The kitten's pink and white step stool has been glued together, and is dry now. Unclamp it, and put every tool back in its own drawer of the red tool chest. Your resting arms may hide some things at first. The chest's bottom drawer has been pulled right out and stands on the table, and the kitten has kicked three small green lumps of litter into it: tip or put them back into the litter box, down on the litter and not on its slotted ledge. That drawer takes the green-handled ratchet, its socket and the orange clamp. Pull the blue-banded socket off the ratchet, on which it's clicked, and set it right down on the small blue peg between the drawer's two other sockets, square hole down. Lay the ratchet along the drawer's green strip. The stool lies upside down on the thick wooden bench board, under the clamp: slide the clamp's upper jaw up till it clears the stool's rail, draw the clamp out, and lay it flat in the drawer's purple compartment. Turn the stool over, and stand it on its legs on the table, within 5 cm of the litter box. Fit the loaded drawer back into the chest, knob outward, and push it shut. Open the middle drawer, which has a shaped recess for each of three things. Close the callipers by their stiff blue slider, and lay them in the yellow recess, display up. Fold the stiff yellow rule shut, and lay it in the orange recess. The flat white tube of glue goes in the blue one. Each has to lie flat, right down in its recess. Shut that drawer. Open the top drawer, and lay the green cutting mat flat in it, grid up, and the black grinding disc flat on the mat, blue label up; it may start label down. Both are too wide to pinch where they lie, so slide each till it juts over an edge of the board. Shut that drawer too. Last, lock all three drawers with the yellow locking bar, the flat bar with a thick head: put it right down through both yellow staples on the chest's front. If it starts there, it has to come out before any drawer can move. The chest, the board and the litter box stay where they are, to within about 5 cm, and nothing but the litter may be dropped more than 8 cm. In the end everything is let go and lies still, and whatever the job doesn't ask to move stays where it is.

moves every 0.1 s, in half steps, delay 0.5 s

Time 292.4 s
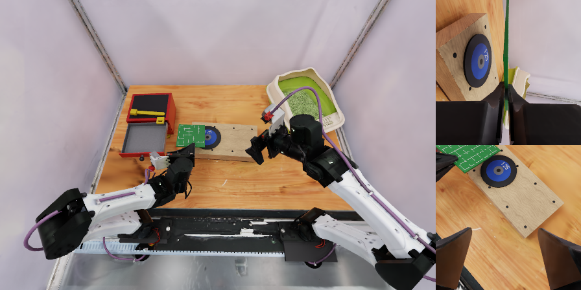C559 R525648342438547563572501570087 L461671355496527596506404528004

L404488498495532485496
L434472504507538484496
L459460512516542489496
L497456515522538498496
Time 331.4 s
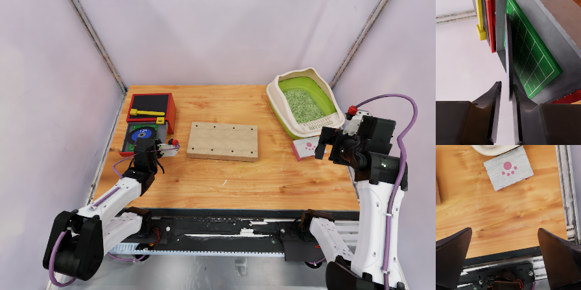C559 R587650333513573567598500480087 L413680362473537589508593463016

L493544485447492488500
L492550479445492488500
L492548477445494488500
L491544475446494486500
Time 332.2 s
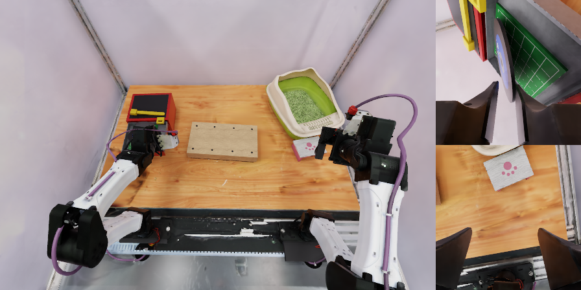C559 R587650333513573567598500480087 L414680365478564574515577438023

L496502466486494499500
L499482464492494500500
L499456464496494501500
L501434463498494502500
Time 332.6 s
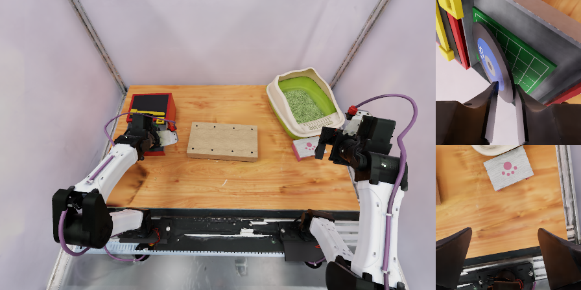C559 R587650333513573567598500480087 L414683364482579559520561423023

L499426464501486496500
L499432460502480489500
L491464453503466475500
L488488449508456466500
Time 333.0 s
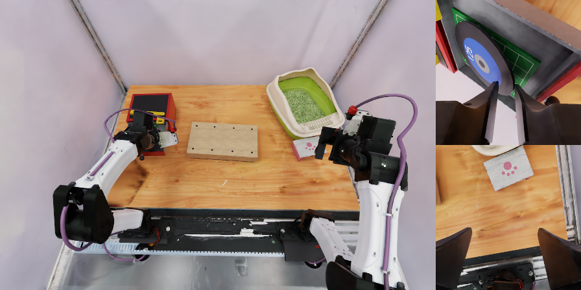C559 R587650333513573567598500480087 L414682361483583553521556420023

L490506455509454464495
L489514461508456464495
L491526463506458464494
L491532465505456462500
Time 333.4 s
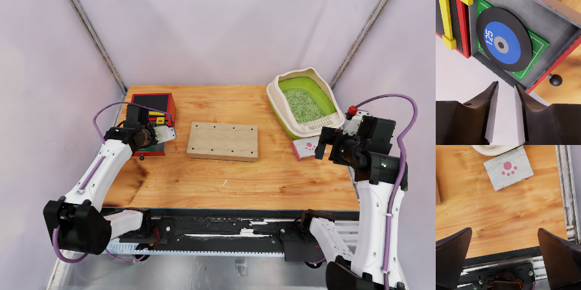C559 R587650333513573567598500480087 L416670358485581557528559424023

L494530467508458464495
L495524472510462466500
L496522476513462463500
L494520477515458459500
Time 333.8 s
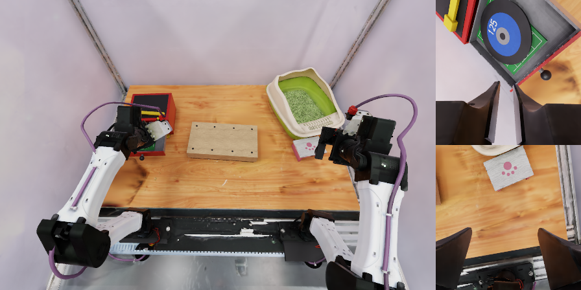C559 R587650333513573567598500480087 L415668354488578561551558436018

L494520479513460461495
L497520482511464463495
L499520482513464461500
L498522478514460457500
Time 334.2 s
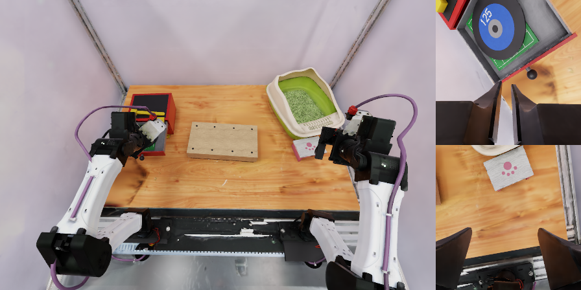C559 R587650333513573567598500480087 L415670349490577563569551449013

L496522470520452445500
L496520468526446434500
L498520470524450434500
L501518475523456439500
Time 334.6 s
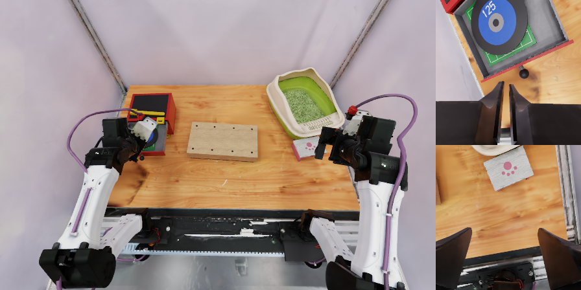C559 R587650333513573567598500480087 L415670346493574567584540465007

L508516490514472457500
L510518500507484472500
L507518505501492484500
L501520506498494490500
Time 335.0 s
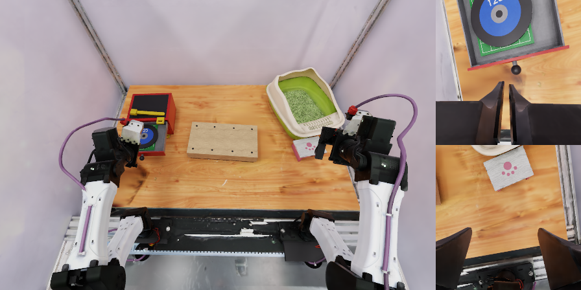C559 R587650333513573567598500480087 L414671340494565575598516494007

L499522504497496493500
L496522503497496494500
L496520503
L496510501
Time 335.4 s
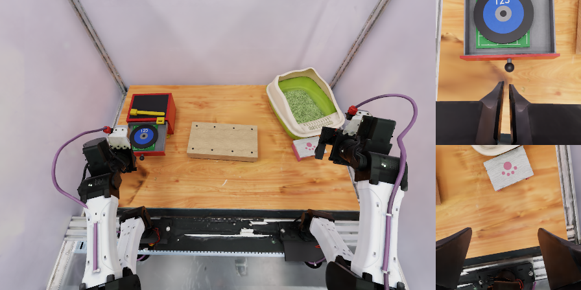C559 R587650333513573567598500480087 L415670339496561579600504502007

hold
hold
hold
hold
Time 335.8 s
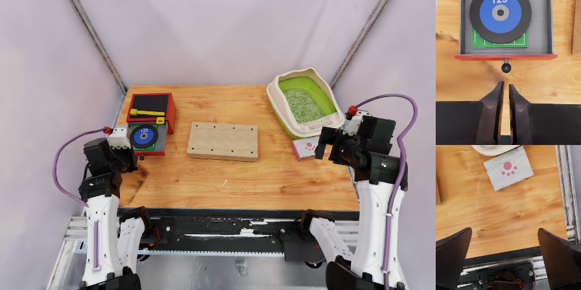C559 R587650333513573567598500480087 L415673339497562578600501503007

hold
L500530498
L500560498
L500558498
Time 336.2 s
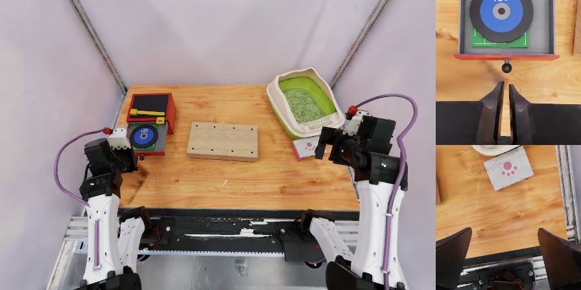C559 R587650333513573567598500480087 L415673339497562578600500504007

L500554508
L497540525507502505500
L497534537509502504500
L498526545507500503500
L497506570509500504500
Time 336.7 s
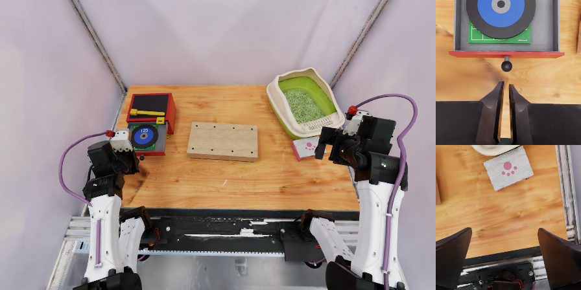C559 R587650333513573567598500480087 L416682338497565576600499504007

L496494590509500504500
L496488578509498504500
L494472589513498506500
L493452603521498506500
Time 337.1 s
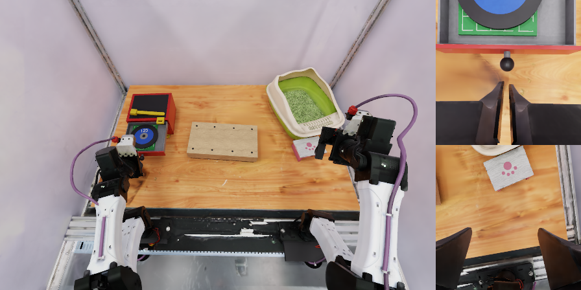C559 R587650333513573567598500480087 L415689341498565576600499504007

L494438607526498507500
L493438617526498507500
L494438621526498507500
L493440613524498508500
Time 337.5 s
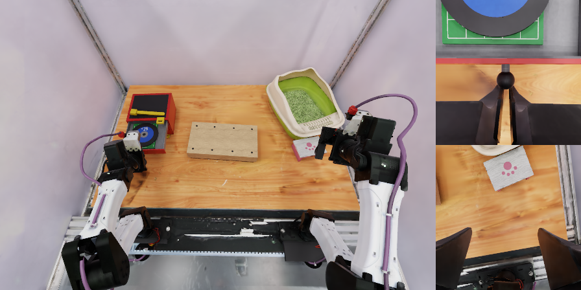C559 R587650333513573567598500480087 L415696348499570571600498504007

L494440611526498507500
L494440599524498508500
L495442593523498506500
L496444578521498506500
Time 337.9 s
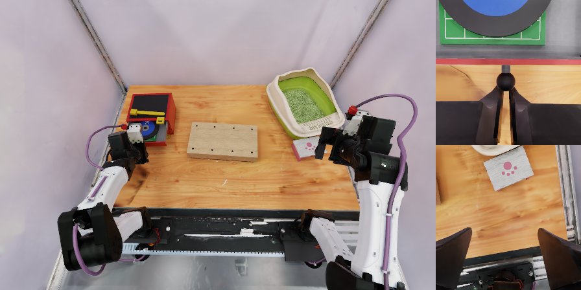C559 R587650333513573567598500480087 L415696359499569572600498503007

L497446570521498506500
L496448564520498507500
L496448556518498507500
L496448556518498507500
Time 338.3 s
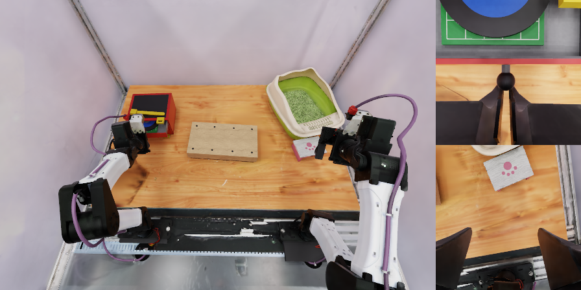C559 R587650333513573567598500480087 L415695370499568573600498503007

L496448554518498507500
L496452554518498507500
L496452554518498507500
L498452553518498507500
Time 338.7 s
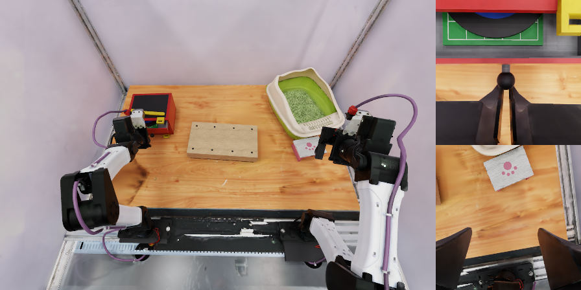C559 R587650333513573567598500480087 L415695374500567574600498503007

L496452554518496507500
L497452549518496507500
L496452543518496507500
L497452539516498507500
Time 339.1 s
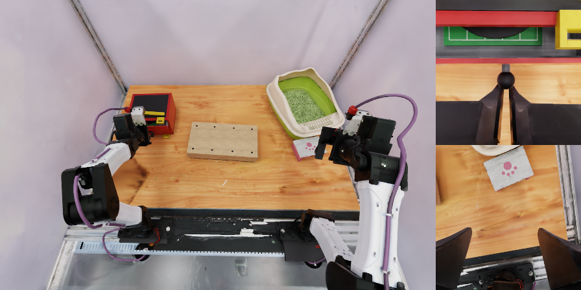C559 R587650333513573567598500480087 L415694377500566575600498502007

L497452537515498505500
L497454537515498505500
L496454535515498505500
L498460531513498506500
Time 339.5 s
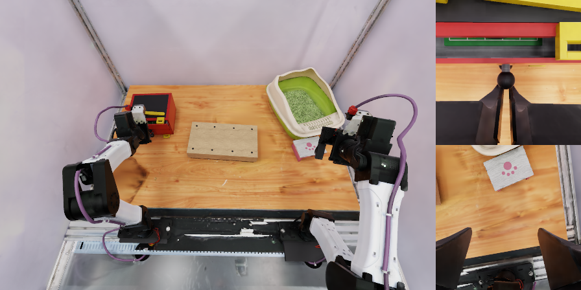C559 R587650333513573567598500480087 L415694379499566575600498503007

L498472521511498504500
L498486511507498503500
L499492504
L499492504
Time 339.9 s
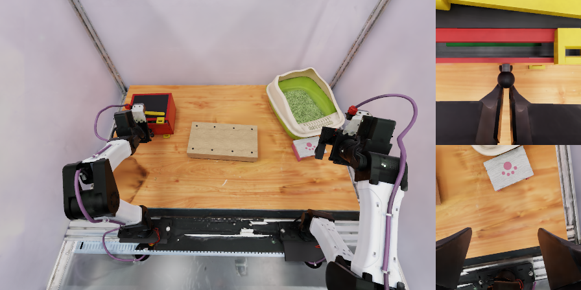C559 R587650333513573567598500480087 L414692381499564577600499503007

L499494504
L498490476502498498500
L496486448499496496500
L496478458492486481500
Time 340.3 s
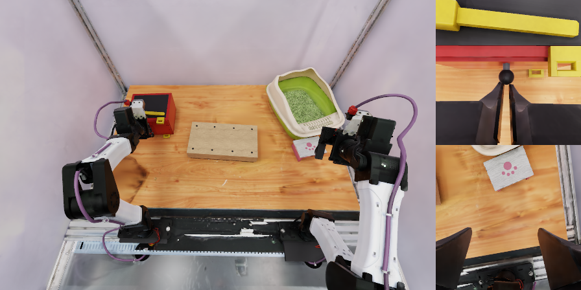C559 R587650333513573567598500480087 L414690383497562578600500503007

L498478470481480465500
L499502482468476457508
L497514484461476454508
L506518479457476453507
L512516475454476450500
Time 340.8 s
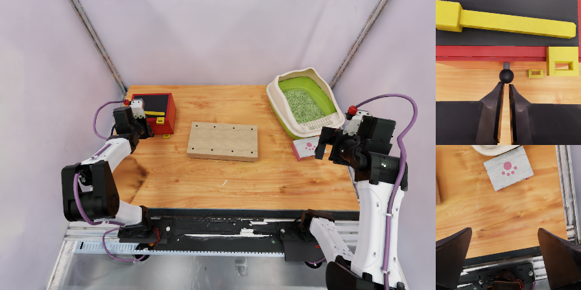C559 R587650333513573567598500480087 L414684383497558582600500505007

L511514473456478451506
L511518470459480455505
L512526467457478453500
L513528471452474448500
